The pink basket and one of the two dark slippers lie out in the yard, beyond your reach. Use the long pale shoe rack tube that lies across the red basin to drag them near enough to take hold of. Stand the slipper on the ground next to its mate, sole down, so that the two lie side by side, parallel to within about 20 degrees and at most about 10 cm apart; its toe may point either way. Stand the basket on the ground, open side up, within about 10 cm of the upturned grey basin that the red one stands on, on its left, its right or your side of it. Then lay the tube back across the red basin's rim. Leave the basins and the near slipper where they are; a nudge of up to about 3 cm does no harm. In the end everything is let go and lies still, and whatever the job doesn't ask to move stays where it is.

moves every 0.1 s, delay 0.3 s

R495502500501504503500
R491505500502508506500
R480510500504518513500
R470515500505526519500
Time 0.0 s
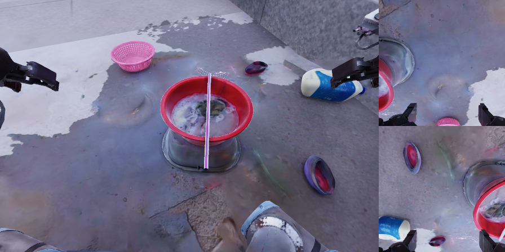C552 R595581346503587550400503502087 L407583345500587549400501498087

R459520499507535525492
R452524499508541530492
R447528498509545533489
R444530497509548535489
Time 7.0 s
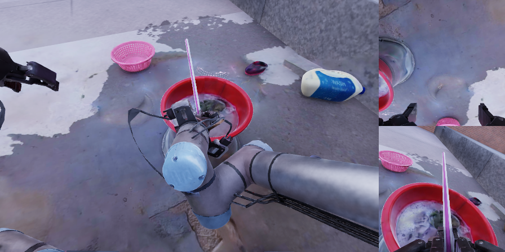C552 R505619364512549586588454514013 L407583345500587549400501498087

R464484612502475456490
R464486612502475456490
R463488612503475456490
R463490612503475457490
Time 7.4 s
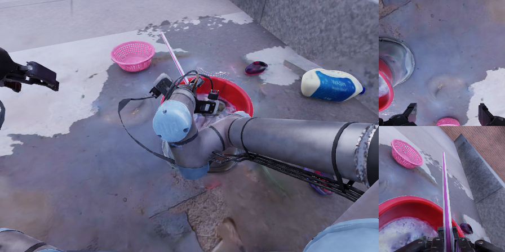C552 R498615387510545589565430528013 L407583345500587549400501498087

R463492612504475457490
R463493612504475457490
R463496612504475457490
R463498613504475456490
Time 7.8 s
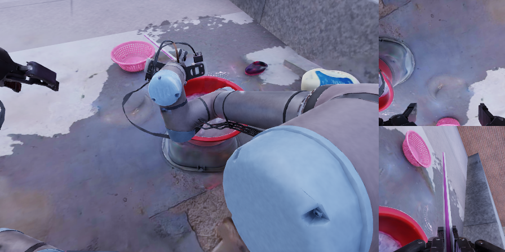C552 R489611417506540591524410538013 L407583345500587549400501498087

R463500612505475457490
R463501612505475457490
R463502611505476457490
R463503610505476457490
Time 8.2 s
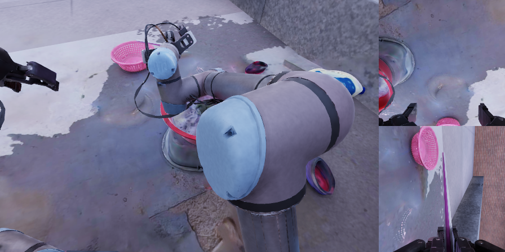C552 R480609445500536593483408536013 L407583345500587549400501498087

R466503600505478461490
R469504591504480465490
R476504571503484472490
R482504554502488479490
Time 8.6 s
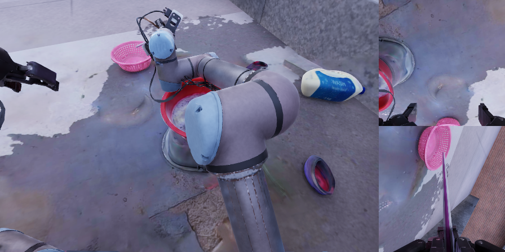C552 R472609472494534594445420525013 L407583345500587549400501498087

R488504534501492486490
R493504520501495492490
R496504511500497496490
R498504505
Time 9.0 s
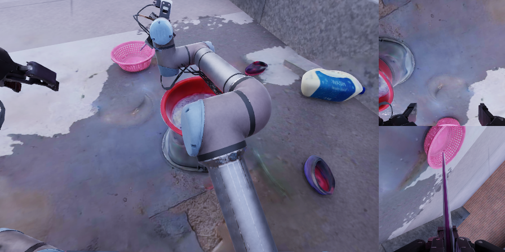C552 R467609487490534594427433516013 L407583345500587549400501498087

R499504503
R499504501
R499504501
R499504501
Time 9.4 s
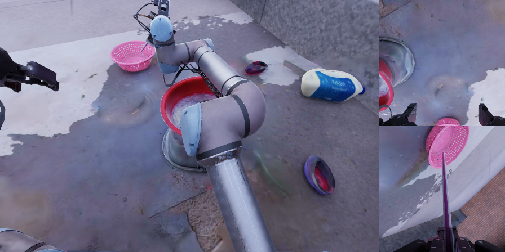C552 R466609491488534593424437513013 L407583345500587549400501498087

R499504501
R499504500
R499504500
R500504500
R500504500
R500504500
R499503500
R499503500
R499502500
R499502500
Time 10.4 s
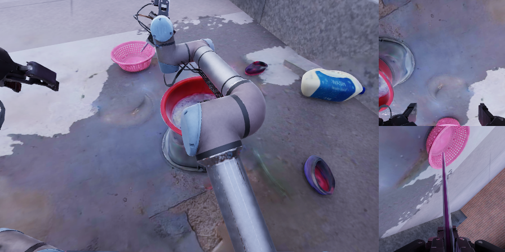C552 R466609491488534593423437513013 L407583345500587549400501498087

R499502500
R499502500
R499502500
R499502500
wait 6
R499507502
R498514504500500499490
R495526508499501498490
R493537511498501498490
R492544512497501498490
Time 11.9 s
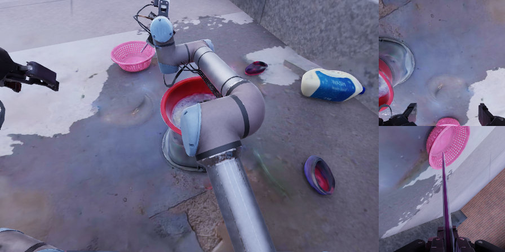C552 R465610491488534593423437514013 L407583345500587549400501498087

R491549512497502498490
R493547505496505499490
R494543499495507501490
R496533490492511502490
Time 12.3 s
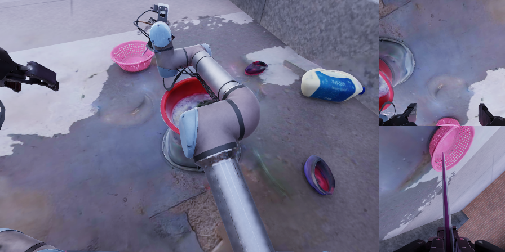C552 R464618493489536593423438515013 L407583345500587549400501498087

R498524484490513503490
R501511476488515503490
R503500470487517503490
R505488464486518503490
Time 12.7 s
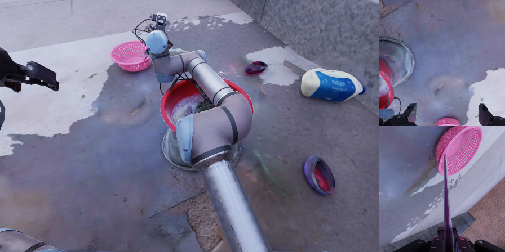C552 R462628493495540591425439523013 L407583345500587549400501498087

R506480460486518503490
R507477455486519502490
R507475450486519502490
R507475446487519501490
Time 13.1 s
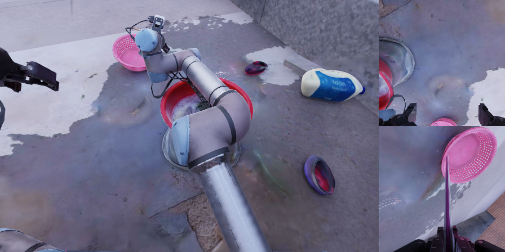C552 R463629486506550586431440540013 L407583345500587549400501498087

R507476443487519501490
R507477440488518501490
R506478438489517500490
R506479436489516500490
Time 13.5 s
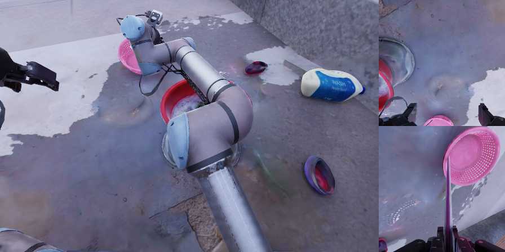C552 R464624476517559579439444555014 L407583345500587549400501498087

R505481435490515499490
R505482435490514499490
R505482435491514499490
R505484439491513499490
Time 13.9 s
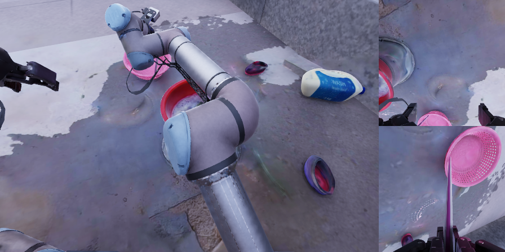C552 R464620462527566570448449569014 L407583345500587549400501498087

R505485443492513499490
R505487454493510499490
R504490463495508499490
R503493475497505499490
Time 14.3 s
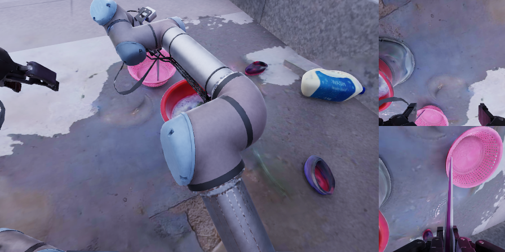C552 R465616447535571561457455578015 L407583345500587549400501498087

R502495484498503500490
R502496491
R501497495
R501498497
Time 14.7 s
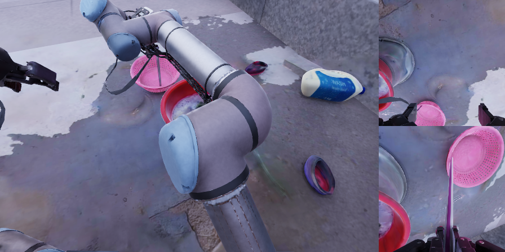C552 R466614438540574555462459583015 L407583345500587549400501498087

R501498498
R501498498
R501498499
R500498499
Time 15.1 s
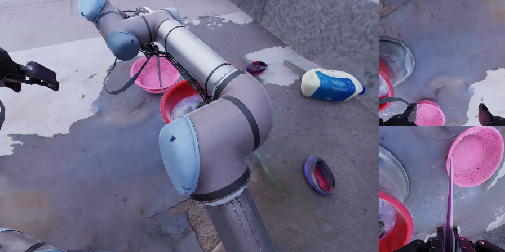C552 R466613436540574554463459584015 L407583345500587549400501498087

R500499499
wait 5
R497498507501500500490 L499505507500499499500
R493497516502499500490 L498509514499497498500
R488490528505498500490 L497519529499494496500
R483487539507497499490 L496527541498491495500
R484469534510497499490 L495534551498489494495
R487454527511497500490 L494538557497488493495
R498443519512496499490 L493541561497487492493
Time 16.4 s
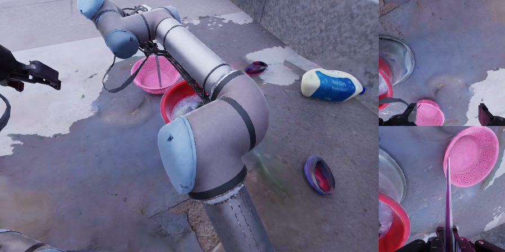C552 R464611439539573555463458583013 L407585348500588548400502496087

R507438513512495499490 L493542562497487492490
R527448515510493497490 L493543564497487492494
R546456518508492496490 L494542565497487492500
R569470524506491494490 L495543566497486492495
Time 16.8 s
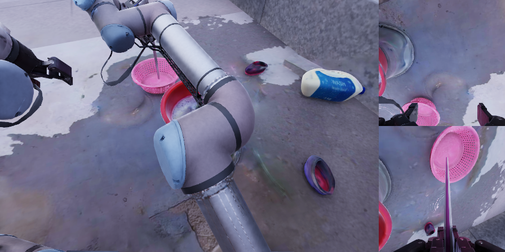C552 R461601447538567563460451577013 L406595363501589546401508485082

R586483529505490492490 L495544566497486491500
R598491533504489491490 L497546567497486491500
R605496535504489491490 L498547568498486491500
R609498536504488490490 L499548569498486491495
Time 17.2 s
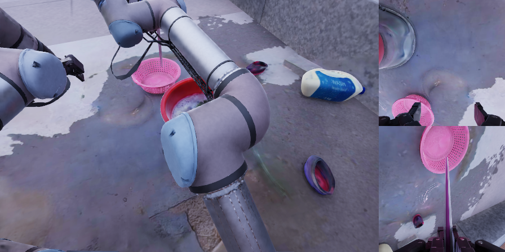C552 R470592450536562569453448571013 L405604376502590544404514476078

R611499536503488490490 L500549569497485491500
R612500537503488490490 L501550570497485491495
R612501537503488490490 L503552570497485491495
R612501537502488490490 L504553571497485491494
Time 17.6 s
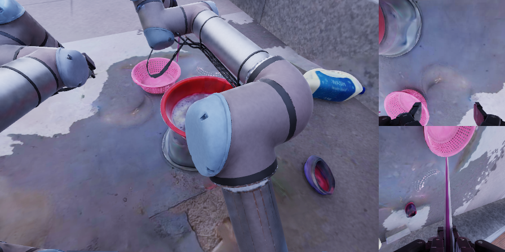C552 R497590459533557575442450564013 L405616394503591542409521463076

R612502537502488490490 L506554572497485491500
R611503537501488490490 L508556573497485491495
R611503537500488490490 L509557574497485491500
R611504537500487490490 L511558574497485491495
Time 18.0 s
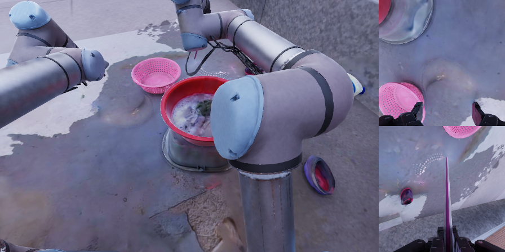C552 R524591468530554579432454557013 L407629411505592540417526451072

R611505537499487490490 L512559575497485491500
R612506537499487490490 L514561575497484491500
R612507537498487489490 L516562575497484490500
R612511537497488489490 L519563576497484490500
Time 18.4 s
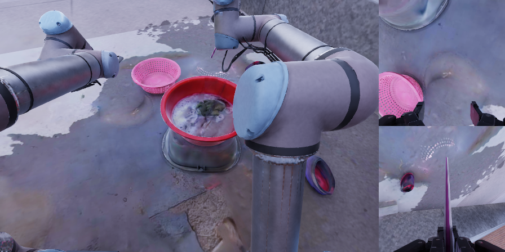C552 R550592477525552582423460549013 L409642429507592538425530441067

R612511537497488489490 L522564576497484490500
R611512537497488490490 L523565577497484490495
R611513537496487490490 L524566577496484490495
R610513537496487490490 L525567576496485490494
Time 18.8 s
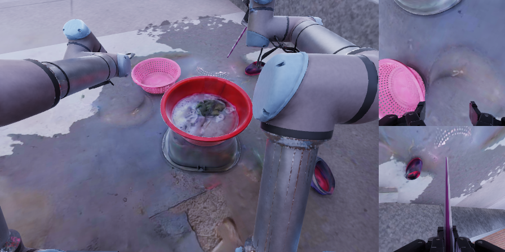C552 R577594485521552583415468541013 L413656447509593537437534430065

R610513537496487490490 L526567575496485490490
R601512533496489491490 L524562569497486491495
R591511530497490492490 L522557563497487492500
R572510523497492494490 L517546549498490494500
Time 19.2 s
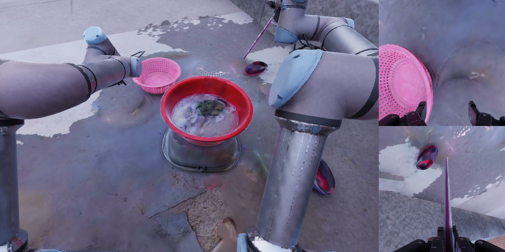C552 R603596493516553583408477533013 L419672465512593535449536422060

R556508518498494495490 L514536538498492495500
R537506511499496497490 L509524524499495497500
R523505507499498498490 L506515514499497498500
R514504504 L504509507
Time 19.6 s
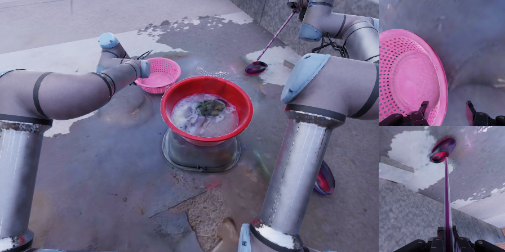C552 R621598499513554583405483526013 L424683478514593535459537417057

R508503502 L502505503
R505502501 L502503502
R504502501 L501502501
R503502500 L501502500
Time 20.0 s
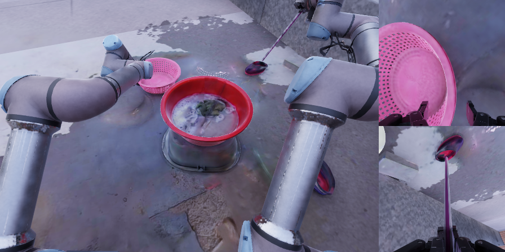C552 R628599501512555583404485524013 L426687483515593535463538415058

R503502500
R502502500
R502502500
R502502500
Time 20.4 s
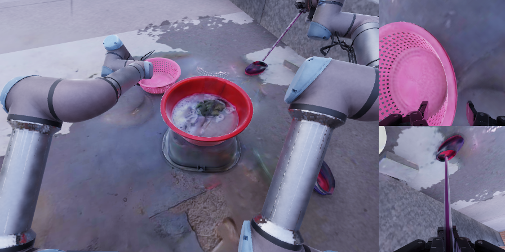C552 R629599501512555583404485524013 L426688483515593534463537415058

R502502500
R502502500
R502502500
R501502501
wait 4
R499498500
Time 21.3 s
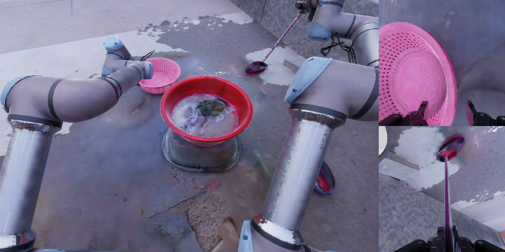C552 R629600501512555583404485524013 L426688483515593534463537415058

hold
hold
hold
R499506503 L502506502
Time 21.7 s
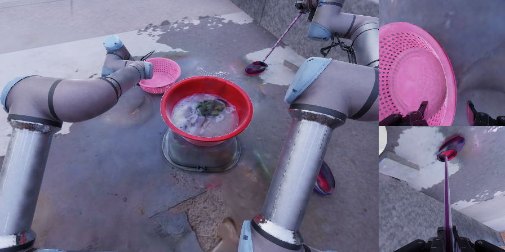C552 R629600501512555583404485524013 L426688483515593534463537415058

R499512507500499499490 L504512504
R498522512 L507523507500500500491
R497530516500498498490 L510531509500500500491
R497535519500498497490 L512537511500500500486
R497538520500498497490 L512540511500500500486
R497534518500498497490 L511536510500500500488
R497530516 L509531509500500501493
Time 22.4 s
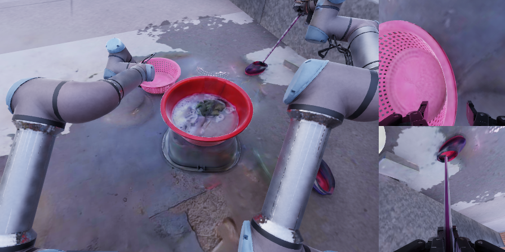C552 R629604504512555583404486523013 L427693484515593534463537415056

R498521511 L507521506500500501460
R498514508 L504513504500500501460
R499508504 L502506503500500500460
R499504502 L501503502500500500460
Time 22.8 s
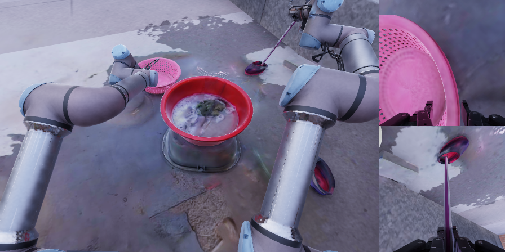C552 R629613508512555583403489522013 L430702487515593534463537415043

R499502501 L501501501500500500467
L500500500500500500482
L500500500500500500495
L500500500500500500495
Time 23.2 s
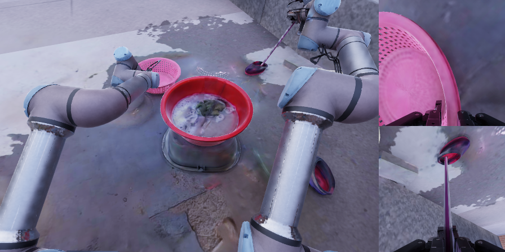C552 R629615509512555583403489521013 L431704487515593534462537415005

L500500500500500500495
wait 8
R508503500501501500490 L500491500
R515505500502502501490 L500482499
R525505498502504501490 L497472492
R534506495501506502490 L494462485
R538504491499508503490 L485464468
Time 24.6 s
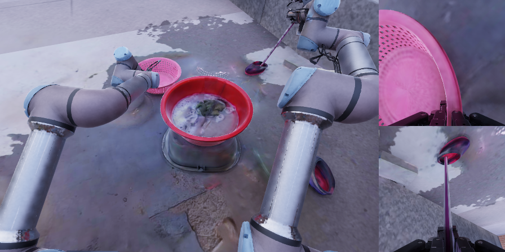C552 R628615510512554583403489521013 L431704487515593534462537415005

R540501488498511503490 L477472452
R538499486497514505490 L469480438
R535496484497518507490 L465486428
R531493484497520508490 L463489422
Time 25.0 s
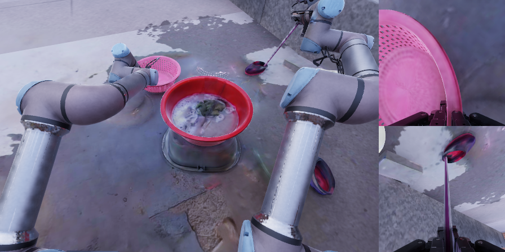C552 R636616508516554583404487526013 L429697482515593533462536415005

R527493484497522509490 L461491419
R524493483497523510490 L461492417
R522492482497524510490 L462492416
R520492480498526511490 L464493415
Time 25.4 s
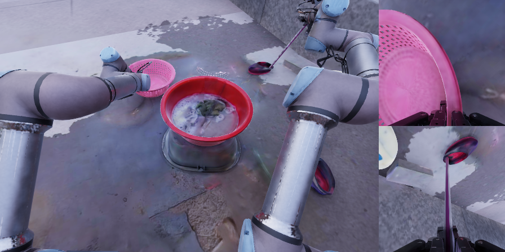C552 R644616505523557579409483538013 L422695468515593533462536415005

R519492477498527511490 L467493414
R517492474498528512490 L471494412
R516493472498529512490 L475495411
R514493469499530513490 L480496410
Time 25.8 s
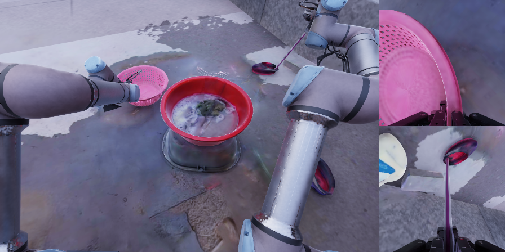C552 R649615501533561572420477556013 L412694448515593533462536415005

R512493468499530513490 L485497410
R509494466499531513490 L490498409
R506495465499531513490 L495499409
R504495463499531512490 L500500408
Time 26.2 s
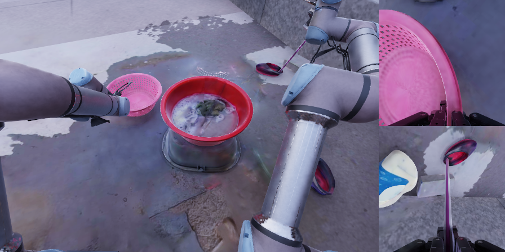C552 R653615495542566562438471573013 L406693427515593533462536415005

R502495462499531512490 L504501409
R498494455499533513490 L508502409
R495493449498534514490 L512502409
R489491444497534514490 L513502410
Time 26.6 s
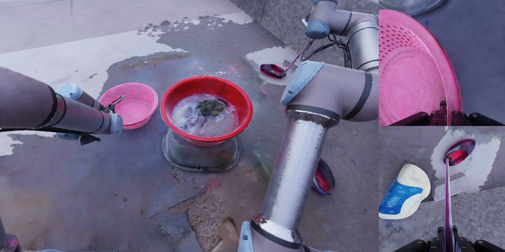C552 R655614487549572550463466586013 L404694405515593533462536415005

R485490440495533513490 L514502410
R482488440493529511490 L513505416
R481486441492525509490 L512507423
R480486440492521508490 L510515441
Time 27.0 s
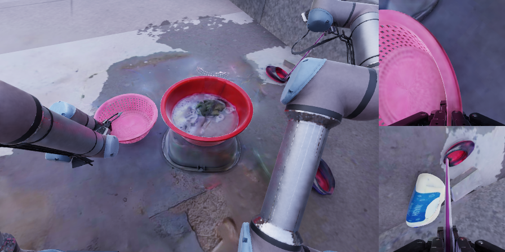C552 R653613475552578534492465593013 L406695383515593533462537415005

R479487439492518506490 L507521458
R479489433493515505490 L504523475
R478492427495512504490 L502524485
R478494422496510503490 L501517493
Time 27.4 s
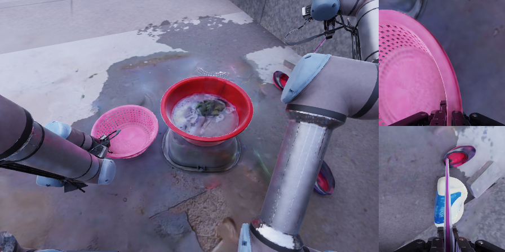C552 R648610460551585516517471594013 L409697363515593534462537415005

R477495419497508503490 L500511497
R478495419498506502490 L500506499
R478495419497504502490 L500503499
R478495421497503501490
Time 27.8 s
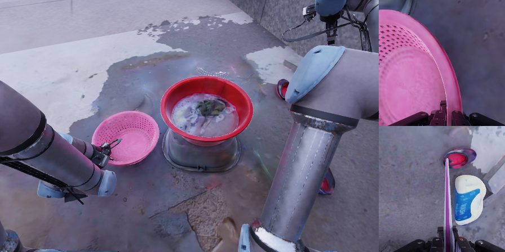C552 R643609445549587508527476593013 L409702359515593534462537415005

R478495422497502501490
R478495423496501500490
R478495424496500500490
R478495424496499500490
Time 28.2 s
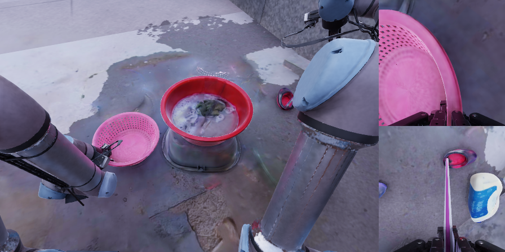C552 R637607424548588504531479593013 L409704359515593534462537415005

R478495424496499500490
R478496424496498500490
R478496424496498500490
R479496428497498500490
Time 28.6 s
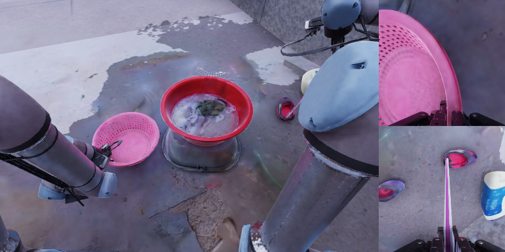C552 R631606406548588501531482593013 L409704359515593534462537415005

R480496432497498500490
R484497444497498500490
R487498455
R491499469
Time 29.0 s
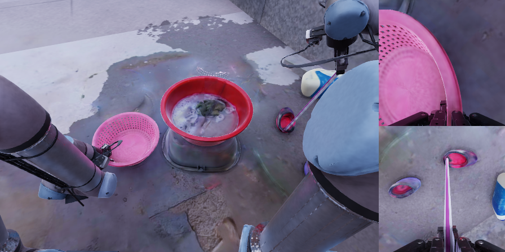C552 R626605389548588499529485594013 L409704359515593534462537415005

R495499481
R497499489
R499499494
R499500496
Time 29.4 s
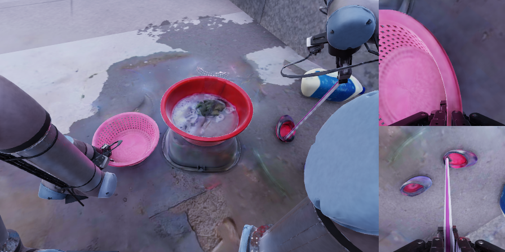C552 R623605380548588498528487595013 L409704359515593534462537415005

R500500497
R500500498
hold
hold
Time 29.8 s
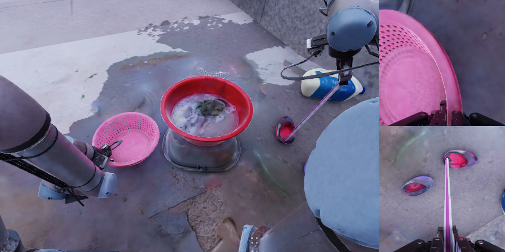C552 R622605378548588498528487595013 L409704359515593534462537415005

hold
R498499492500499499490 L500500501500500500540
R496499486499498499490 L500500501500500500540
R493499473499495499490 L500500500500500500540
R489499462498493499490 L500500500500500500540
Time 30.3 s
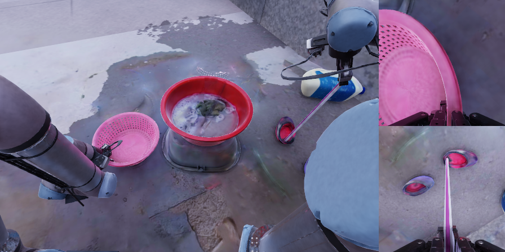C552 R622605378548588498528487595013 L409704359515593534462537415005

R487499453497492500490 L500500500500500500533
R486499447497491500490 L500500500500500500518
R488499445497491500490 L498491496
R490499443497491499490 L497482493
